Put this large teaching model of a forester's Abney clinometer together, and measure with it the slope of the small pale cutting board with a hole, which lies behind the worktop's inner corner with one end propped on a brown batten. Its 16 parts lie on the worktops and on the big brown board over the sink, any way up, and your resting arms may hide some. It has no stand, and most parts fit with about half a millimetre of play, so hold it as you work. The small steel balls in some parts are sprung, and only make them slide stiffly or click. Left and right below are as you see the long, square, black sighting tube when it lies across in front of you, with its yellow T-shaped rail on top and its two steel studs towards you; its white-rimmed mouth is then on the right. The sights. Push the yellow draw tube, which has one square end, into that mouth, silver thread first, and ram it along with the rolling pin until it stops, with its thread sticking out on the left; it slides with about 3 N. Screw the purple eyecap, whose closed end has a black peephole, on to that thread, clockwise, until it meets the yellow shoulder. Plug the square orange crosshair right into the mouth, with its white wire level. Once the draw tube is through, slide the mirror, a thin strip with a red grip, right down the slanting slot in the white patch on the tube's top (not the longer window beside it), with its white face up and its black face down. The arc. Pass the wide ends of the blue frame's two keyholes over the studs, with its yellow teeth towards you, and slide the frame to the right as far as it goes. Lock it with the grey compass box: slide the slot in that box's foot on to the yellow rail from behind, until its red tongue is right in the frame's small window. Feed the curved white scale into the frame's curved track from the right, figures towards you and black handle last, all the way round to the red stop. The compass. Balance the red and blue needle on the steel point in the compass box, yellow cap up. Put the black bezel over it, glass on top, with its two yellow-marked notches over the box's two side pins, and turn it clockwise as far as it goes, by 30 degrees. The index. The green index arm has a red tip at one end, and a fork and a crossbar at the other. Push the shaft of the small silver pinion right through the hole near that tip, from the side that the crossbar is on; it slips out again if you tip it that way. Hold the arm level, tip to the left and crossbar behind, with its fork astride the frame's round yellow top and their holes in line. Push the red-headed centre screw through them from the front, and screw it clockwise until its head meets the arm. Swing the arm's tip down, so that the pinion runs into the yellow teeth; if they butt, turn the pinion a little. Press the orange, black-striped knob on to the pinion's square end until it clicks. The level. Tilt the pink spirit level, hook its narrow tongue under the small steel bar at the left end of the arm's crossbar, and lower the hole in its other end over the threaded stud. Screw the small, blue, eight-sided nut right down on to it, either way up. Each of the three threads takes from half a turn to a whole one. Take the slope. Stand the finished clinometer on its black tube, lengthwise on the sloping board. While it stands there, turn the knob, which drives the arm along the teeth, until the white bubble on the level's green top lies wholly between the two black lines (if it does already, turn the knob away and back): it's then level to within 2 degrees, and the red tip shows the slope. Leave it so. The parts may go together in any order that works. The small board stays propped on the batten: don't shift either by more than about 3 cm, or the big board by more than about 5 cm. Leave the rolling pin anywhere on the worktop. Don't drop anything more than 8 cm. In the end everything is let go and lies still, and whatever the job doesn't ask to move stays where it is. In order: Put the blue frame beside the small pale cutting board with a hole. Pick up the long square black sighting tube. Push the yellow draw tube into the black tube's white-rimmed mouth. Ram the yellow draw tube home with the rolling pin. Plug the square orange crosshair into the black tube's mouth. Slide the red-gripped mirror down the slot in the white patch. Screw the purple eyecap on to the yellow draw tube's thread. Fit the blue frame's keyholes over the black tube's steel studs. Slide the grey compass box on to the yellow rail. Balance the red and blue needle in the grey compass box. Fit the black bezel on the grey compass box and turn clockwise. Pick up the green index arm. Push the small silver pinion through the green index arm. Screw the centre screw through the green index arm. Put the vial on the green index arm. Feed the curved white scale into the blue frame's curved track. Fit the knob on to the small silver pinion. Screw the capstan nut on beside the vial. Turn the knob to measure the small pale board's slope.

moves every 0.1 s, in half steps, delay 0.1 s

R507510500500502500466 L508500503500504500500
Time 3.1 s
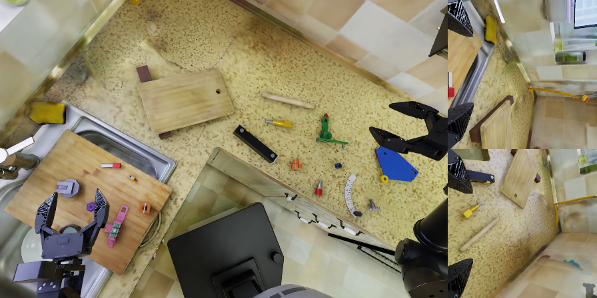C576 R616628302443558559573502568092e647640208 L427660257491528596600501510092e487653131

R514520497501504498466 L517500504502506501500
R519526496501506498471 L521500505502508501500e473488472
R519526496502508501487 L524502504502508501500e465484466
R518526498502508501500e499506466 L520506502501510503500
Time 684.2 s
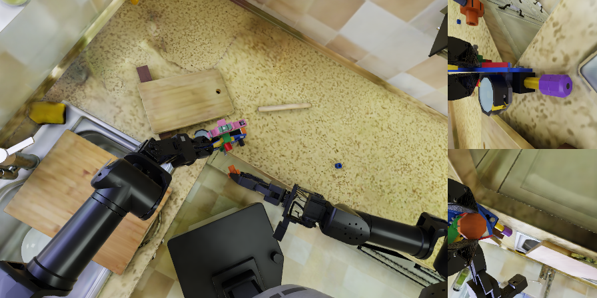C576 R531684267416536542453414481037e660627209 L515682289565571526462500593006e441606198

R498508496501500503490 L498506499
R497506498 L498506499
R499506497 L498506499
L498506499
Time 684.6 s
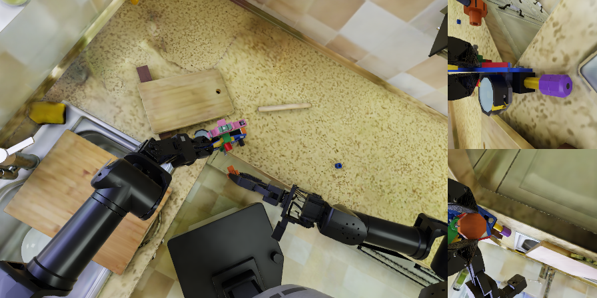C576 R530685266416535542454413481037e659628209 L515682289565571526462500593006e441606198

L498506499
L498506499
L498506499
L498506499
L498506499
L498506499
L498506499
L498506499
L498506499
L498506499
L498506499
R498500506502500494490 L498506499
R498500511504500488490 L498506499
R493494514507498486490 L498506499
R493492514507498486490 L498506499
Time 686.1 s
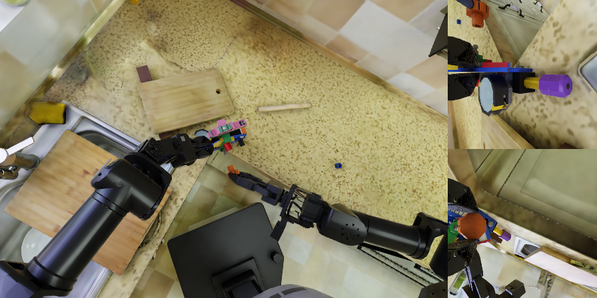C576 R530686267418539542449416480037e659628210 L515682289565571526462500593006e441606198

R494494513506500487490 L498506499
R493494510505500489490 L498506499
R492496509505500489490 L498506499
R493494510504500491490 L498506499
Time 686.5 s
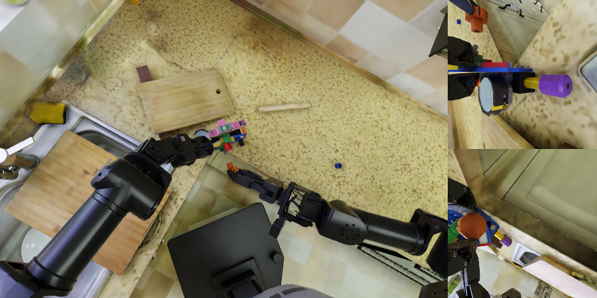C576 R530686270423545544441422476037e658629212 L515682289565571526462500593006e441606198

R494494508503500492490 L498506499
R495496507503500495490 L498506499
R494496505502498497490 L498506499
R497498505501498496490 L498506499
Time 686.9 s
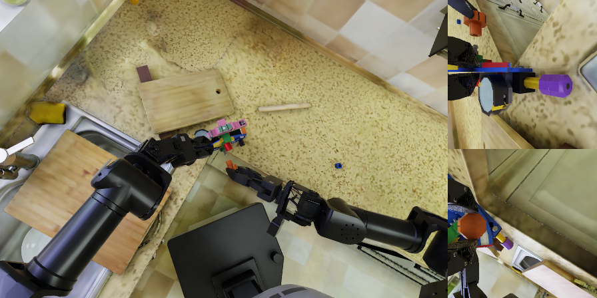C576 R529685271425548545437426475037e656629213 L515682289565571526462500593006e441606198

R496496509 L498506499
R496496509502500497490 L498506499
R496498509 L498506499
R497498508502500497490 L498506499
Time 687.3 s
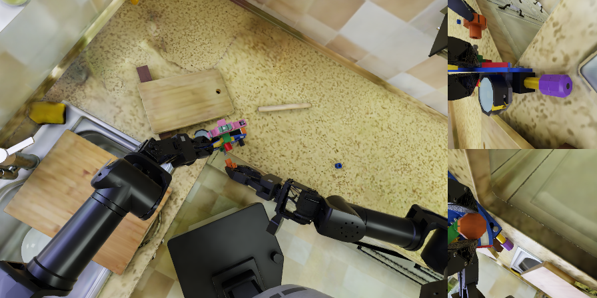C576 R529685273426549545436428474037e656630214 L515682289565571526463500593006e441606198

R497500508 L498506499
R495498507 L498506499
R495498507 L498506499
R495498507 L498506499
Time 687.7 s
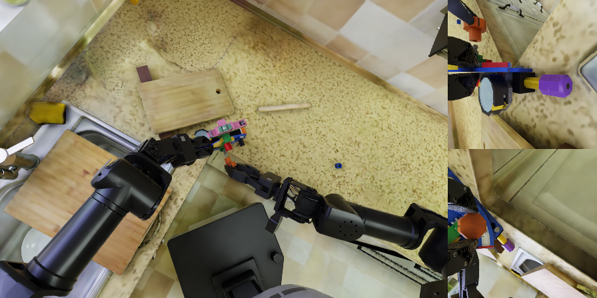C576 R528685274426550546435429473037e655630215 L515682289565571526463500593006e441606198

R498500503 L498506499
L498506499
L498506499
L498506499
L498506499
L498506499
L498506499
L498506499
L498506499
L498506499
L498506499
L498506499
L498506499
R499500504501502498490 L498506499
R498500506 L498506499
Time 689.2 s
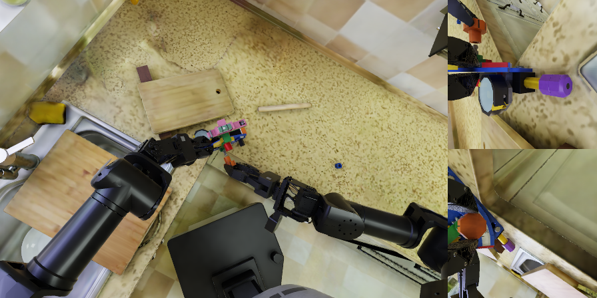C576 R528685274427550546435429474037e654631215 L515682289565571526463500593006e441606198

R497498508 L498506499
R497498508 L498506499
R497498508 L498506499
R497498508 L498506499
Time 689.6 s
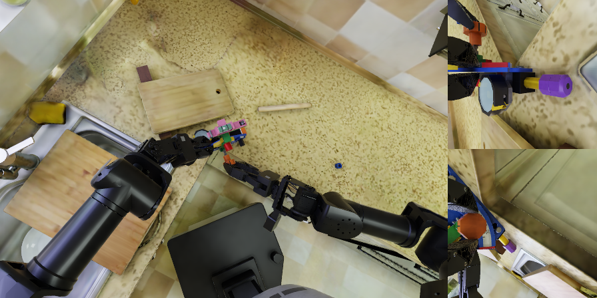C576 R527685276427550547434429474037e654631215 L515682289565571526463500593006e441606198

R499500509 L498506499
R497500508 L498506499
R498498506 L498506499
R498498506 L498506499
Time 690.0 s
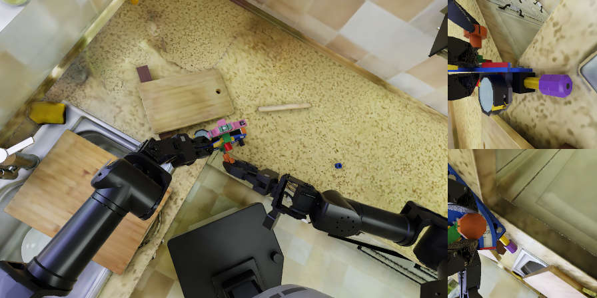C576 R527685277427550547434429474037e653632216 L515682289565571526463500593006e441606198

R498498506 L498506499
R500498507 L498506499
R501498506 L498506499
R501498506 L498506499
R501498506 L498506499
R501498506 L498506499
R501498506 L498506499
R501498506 L498506499
R501498506 L498506499
R501498506 L498506499
R501498506 L498506499
R501498506 L498506499
R501498506 L498506499
R500498507503500492490 L498506499
R500498507505500486490 L498506499
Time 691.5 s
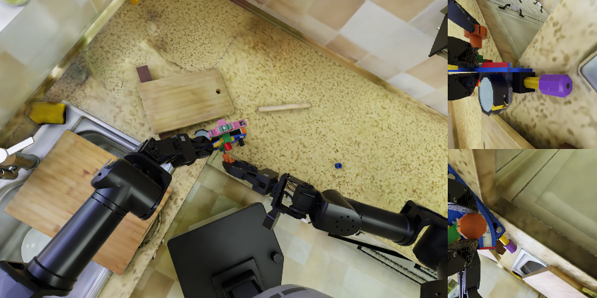C576 R527685277428552546433431473038e653632217 L515682289565571526462500593006e441606198

R499498509502500494490 L498506499
R499496509 L498506499
R499498504495500511490 L498506499
R499496504492500522490 L498506499
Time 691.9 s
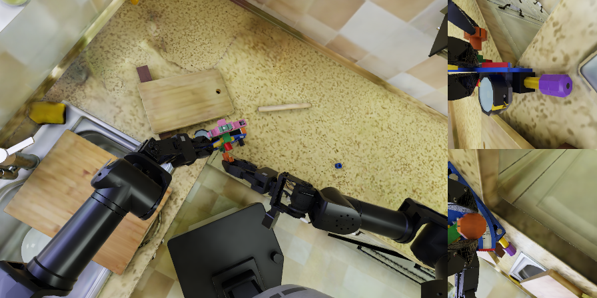C576 R526685277429553546432432473037e652632218 L515682289565571526462500593006e441606198

R504500508496502512490 L498506499
R505502506 L498506499
R501498506503500495490 L498506499
R501498503504500491490 L498506499
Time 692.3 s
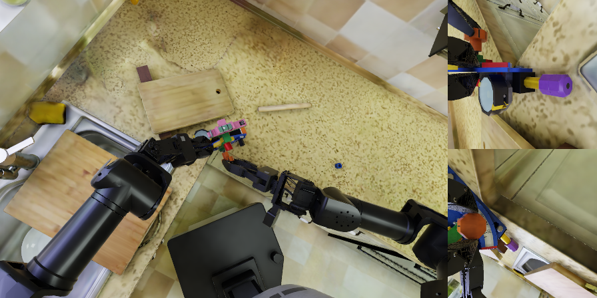C576 R526685278426550545436427475037e653632217 L515682289565571526462500593006e441606198

R501498503505500493490 L498506499
L498506499
L498506499
L498506499
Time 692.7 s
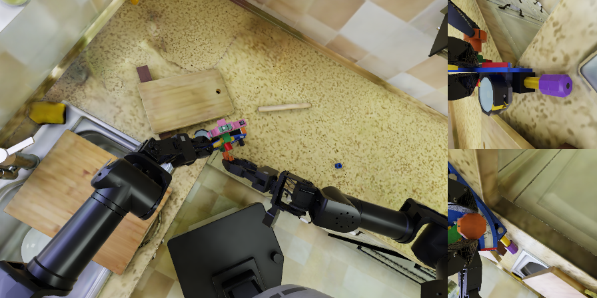C576 R526685278427551546434430474037e652632217 L515682289565571526462500593006e441606198

L498506499
L498506499
L498506499
L498506499
L498506499
L498506499
L498506499
L498506499
L498506499
R498498503 L498506499
R498500506497498501490 L498506499
R497500505 L498506499
R497498508 L498506499
R498500506 L498506499
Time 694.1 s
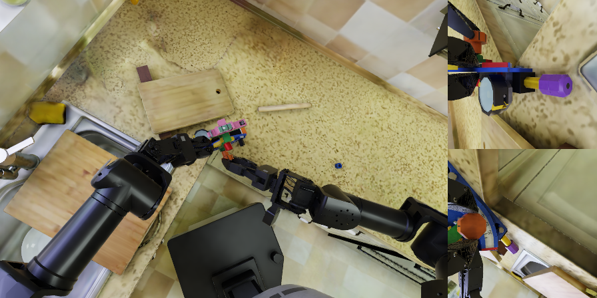C576 R526685279427551545434429474037e652632218 L515682289565571526462500593006e441606198

R497500508 L498506499
R497500505 L498506499
R497498505498498499490 L498506499
R497498505 L498506499
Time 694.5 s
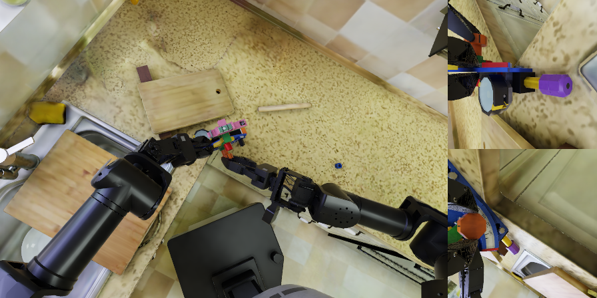C576 R525685280427552544434429474037e651632219 L515682289565571526463500593006e441606198

R496498509 L498506499
R498498511 L498506499
R498498511 L498506499
R499498509 L498506496
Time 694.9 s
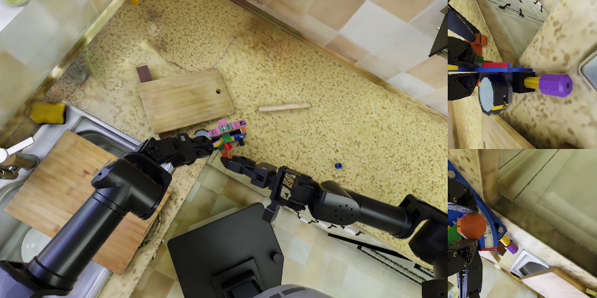C576 R525685280427552543434429474037e651632220 L515682289565571526462500593006e441606198

R499498509 L498506496
R499498509 L498506496
R499498509 L498506496
R500498507 L499506494
R500496507 L499506494
R500496507 L499506494
R500498507 L499506494
R500498507 L499506494
R500496507 L499506494
R500496507 L499506494
R500498507 L499506494
R500498507 L499506494
R501498506502500494490 L499506494
R503500502505500486490 L499506494
R504500501506500485490 L499506494
R506500499509500480490 L499506494
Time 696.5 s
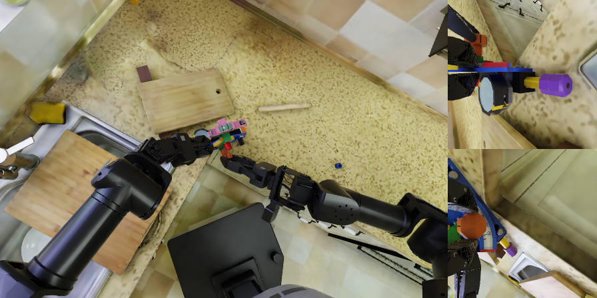C576 R525686281430556544429435472037e649632221 L515682289565571527462500593006e441606198

R504502498512500472490 L499506494
R502500497513500470490 L499506494
R503500499513500470490 L499506494
R501500498509498477490 L499506494
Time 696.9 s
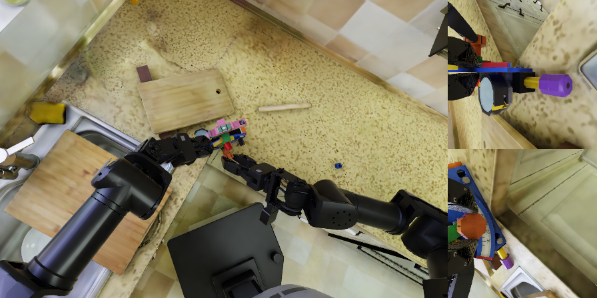C576 R527686281442564550419451468037e647633223 L515682289565571527462500593006e441606198

R498500499506498485490 L498506496
R498500499503498492490 L498506496
L499506494
L499506494
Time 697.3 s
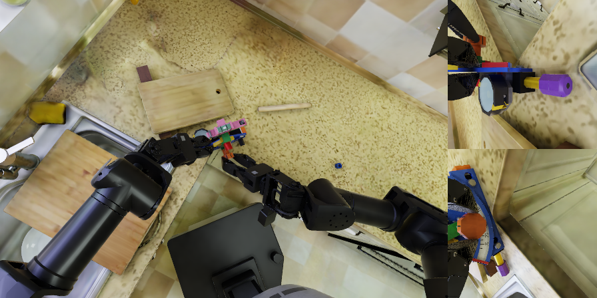C576 R527686281448567552415460466037e644634226 L515682289565571527462500593006e441606198

L498506496
L498506496
L499506494
L499506494
L498506496
L498506496
L499506494
L499506494
L498506496
L498506496
R501500498500500500514 L499506494
R501500498500500500513 L499506494
R500500500500500500511 L498506496
R500502500500502500505 L498506496
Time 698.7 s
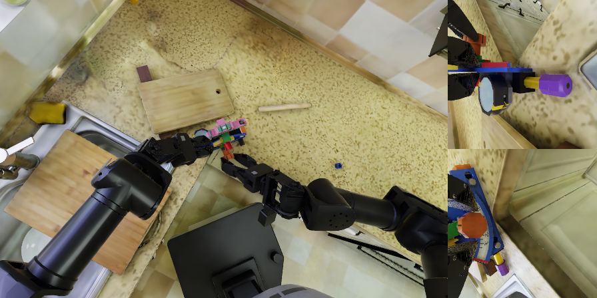C576 R527686281447568552415460466046e644634226 L515682289565571527462500593006e441606198

L499506494
L499506494
L498506496
R507492493 L498506496
R514484487 L498506496
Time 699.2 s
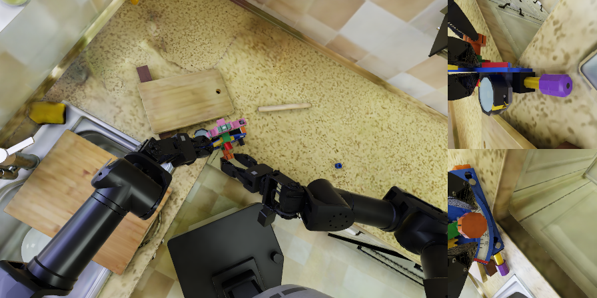C576 R527686281448568552415460466049e644634225 L515682289565571527462500593006e441606198

R517480485 L498506496
R520482489501498498500 L498506496
R524484490499496497500 L499506494
R526482491501494496500 L499506494
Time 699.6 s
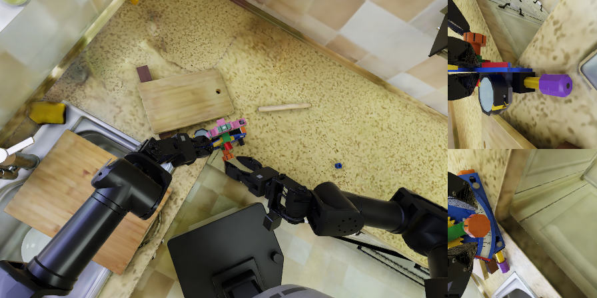C576 R531682278448568551415461465049e648631225 L515682289565571527462500593006e441606198

R526482491501494496500 L498506496
R520486492 L498506496
R522490496501492496500 L498506496
R527494497502490494500 L498506496
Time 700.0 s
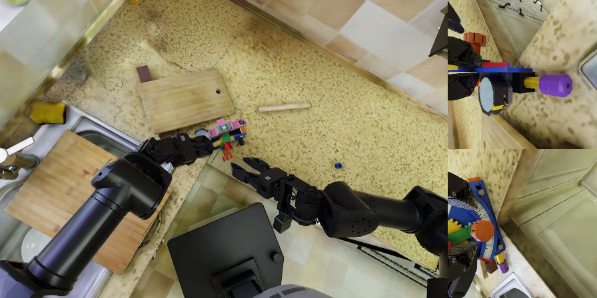C576 R535680276448569549415463462049e653626226 L515682289565571527462500593006e441606198

R531492504503490492500 L498506496
R530492502500488493500 L498506496
R529490503502488494500 L498506496
R523490506502494497500 L498506496
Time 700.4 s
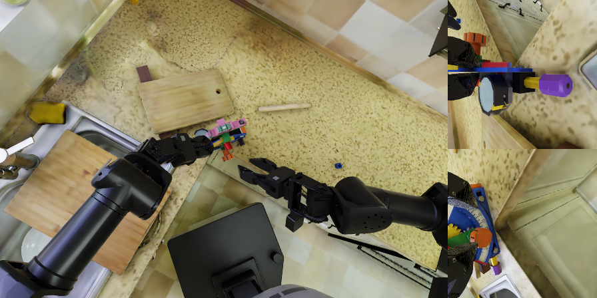C576 R542679275447572545417467454049e658618227 L515682289565571526462500593006e441606198

R522494503501492496500 L498506496
R526496501500490493500 L498506496
R530494506501490491500 L498506496
R528492505502488494500 L498506496
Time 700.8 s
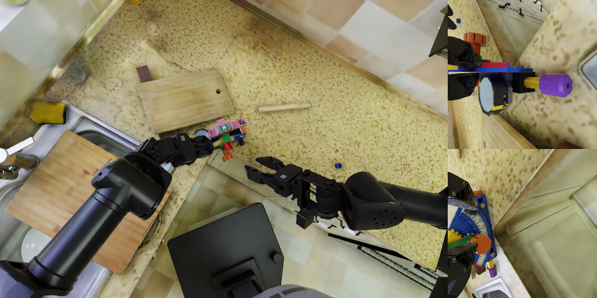C576 R546679275447574541419470450049e661612228 L515682289565571526462500593006e441606198

R530494506502488494500 L498506496
R525496505502492494500 L498506496
R524494504502492494500 L498506496
R527496504500488493500 L498506496
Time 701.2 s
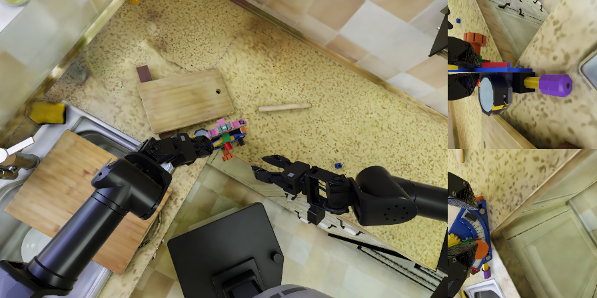C576 R551678275448576538421474444049e664606229 L515682289565571526462500593006e441606198

R530494506501488491500 L498506496
R532494510503490492500 L498506496
R530494506502488494500 L498506496
R525496505502492494500 L498506496
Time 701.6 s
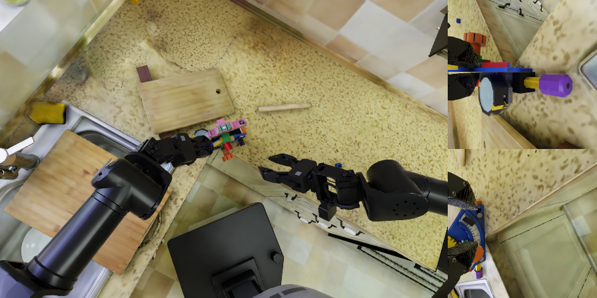C576 R557678275448579533426477437049e666599229 L515682289565571526462500593006e441606198

R526496508502492494500 L498506496
R527496504500490493500 L498506496
R533496508501490491500 L498506496
R530494506503488492500 L498506496
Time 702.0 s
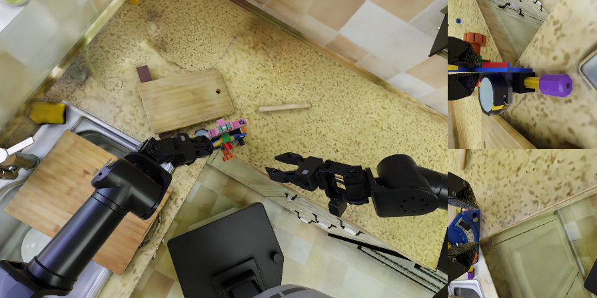C576 R562678275450582529429481432049e667594229 L515682289565571526462500593006e441606198

R532496507503488492500 L498506496
R524496507502492494500 L498506496
R524496507502492494500 L498506496
R528496505502490494500 L498506496
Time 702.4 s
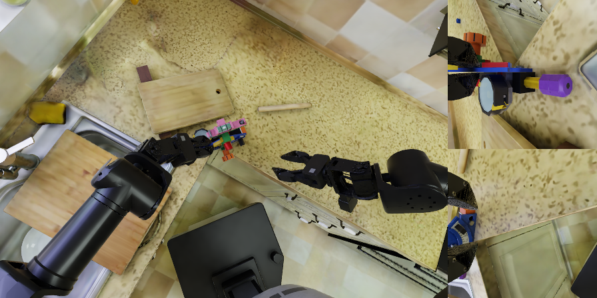C576 R568678275452584525434484426049e668589229 L515682289565571526462500593006e441606198

R532498507503488492500 L498506496
R533498506501488491500 L498506496
R530496506500488493500 L498506496
R523496509502492494500 L498506496
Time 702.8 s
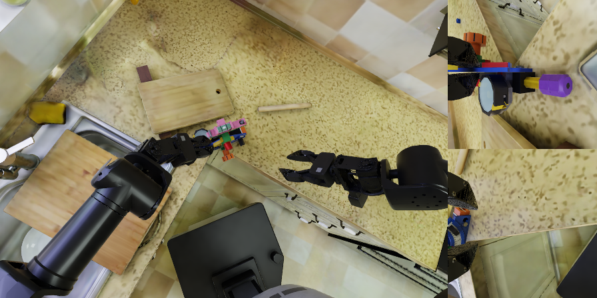C576 R573678275454586521440487421049e669585228 L515682289565571526462500593006e441606198

R524498507502492494500 L498506496
R527498504502490494500 L498506496
R533498506503490492500 L498506496
R531498504501488491500 L498506496
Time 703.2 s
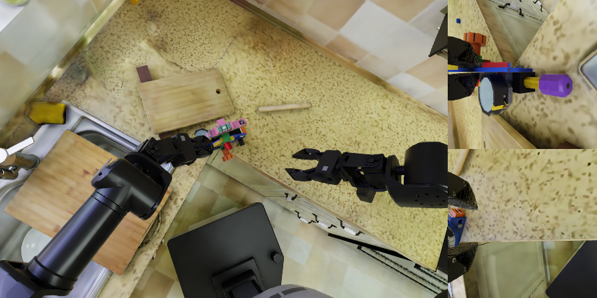C576 R579678275457588519445491417049e669582228 L515682289565571526462500593006e441606198

R529498503501488491500 L498506496
R522496508502492494500 L498506496
R525498505502492494500 L498506496
R528500505502490494500 L498506496
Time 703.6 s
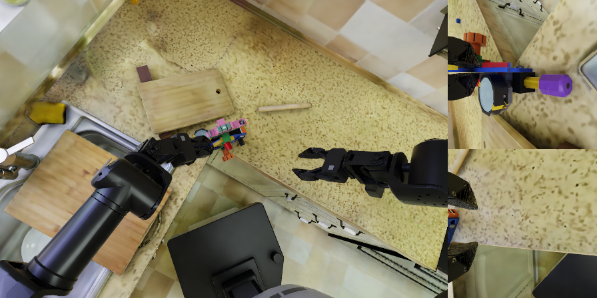C576 R584678275460590516451493413049e670580227 L515682289565571526462500593006e441606198

R532502503500488493500 L498506496
R530502499500488493500 L498506496
R533502501500488493500e498472499 L498506496
R526502501500492493500 L498506496
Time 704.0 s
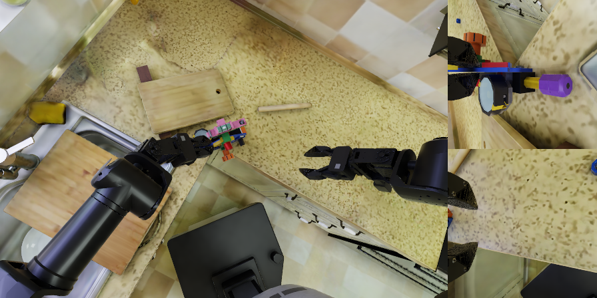C576 R590678276463592513458496409049e670576226 L515682289565571526462500593006e441606198

R526504501500492493500 L498506496
R526502501500490493500 L498506496
R530502502500488493500 L498506496
R532504500500488493500 L498506496
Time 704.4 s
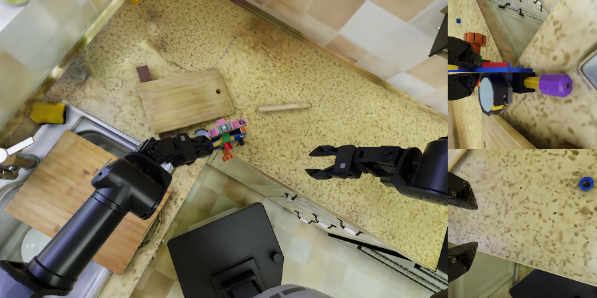C576 R595678276466594510464497407049e670573226 L515682289565571526462500593006e441606198

R533504501501488491500 L498506496
R527504499500492493500 L498506496
R524504500499492494500 L498506496
R527504499499490494500 L498506496
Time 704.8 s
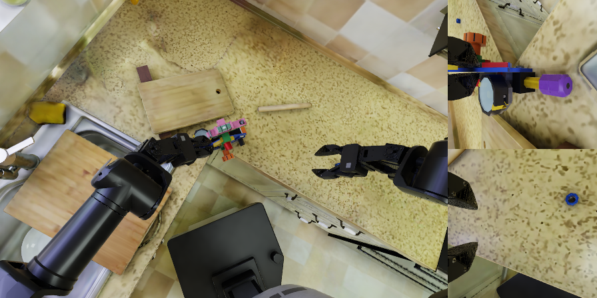C576 R601679276470595508471499404049e670569226 L515682289565571526462500593006e441606198

R532506500500488493500e493472503 L498506496
R532506500501488491500 L498506496
R533506501501488491500 L498506496
R524502500499492494500 L498506496
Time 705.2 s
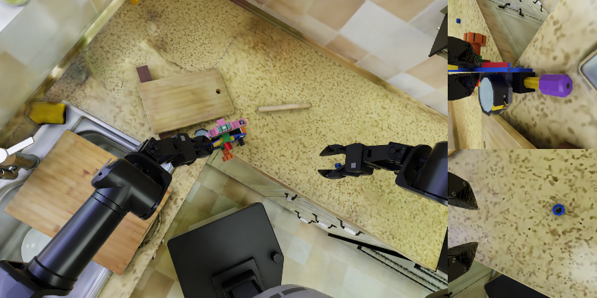C576 R607680276474596506480501402049e669565226 L515682289565571526462500593006e441606198

R527504499499492494500 L498506496
R529506500500490493500 L498506496
R534506499501488491500 L498506496
R530506499500488493500 L498506496
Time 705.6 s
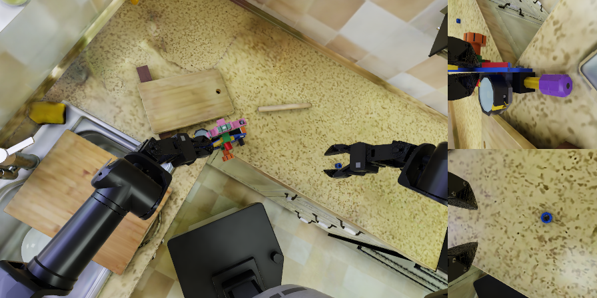C576 R612681276478598504487502401049e668562226 L515682289565571526462500593006e441606198

R533506498498490492500 L498506496
R527506499500492493500 L498506496
R526504501500490493500 L498506496
R527506499500488493500 L498506496
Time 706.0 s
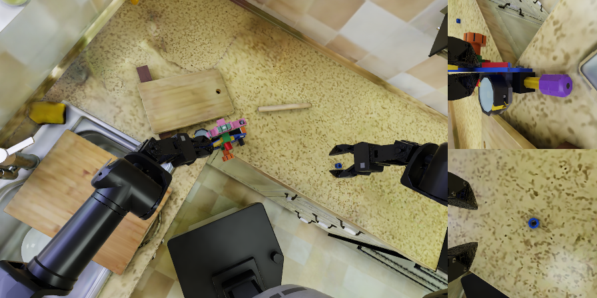C576 R617682276483598503494502400049e667559226 L515682289565571526462500593006e441606198

R532506500500490493500 L498506496
R533506498498490492500e488478506 L498506496
R532506500498488492500e487480508 L498506496
R526506501500490493500 L498506496
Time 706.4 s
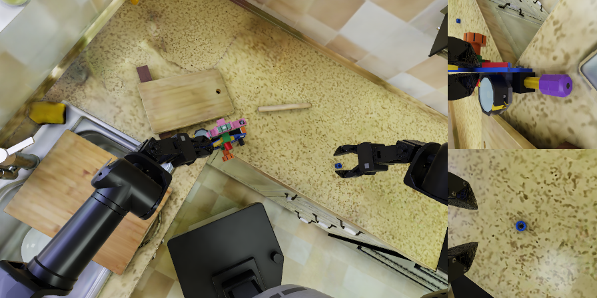C576 R624683276489599501504502400049e666556227 L515682289565571526462500593006e441606198

R524506500501492496500 L498506496
R523504499501492496500 L498506496
R524504500499492494500 L498506496
R520504499499492494500 L498506496
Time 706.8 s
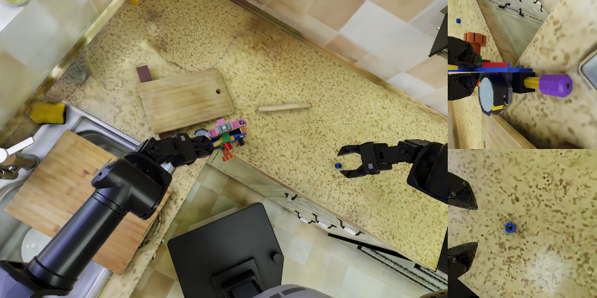C576 R628684276491600501509502400049e665554227 L515682289565571526462500593006e441606198

R520504499501494496500 L498506496
R517504500501496496500 L498506496
R516502501501496496500 L498506496
R513502502499494497500 L498506496
